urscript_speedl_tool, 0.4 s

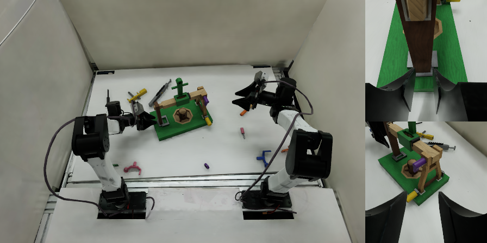R 212 728 571, -92 7 38, 38 0 93, 46. L -170 878 561, 93 17 33, 34 -1 -94, 26. Camera 964, -2 85 53, 100 3 0

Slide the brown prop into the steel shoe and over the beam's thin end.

speedl(in_tool([0.000, 0.000, 0.000, 0.00, 0.00, 0.00]), a=5) # right
rq_move(122) # right
speedl(in_tool([0.004, -0.009, 0.022, 0.03, 0.00, 0.00]), a=5) # left
rq_move(255) # left
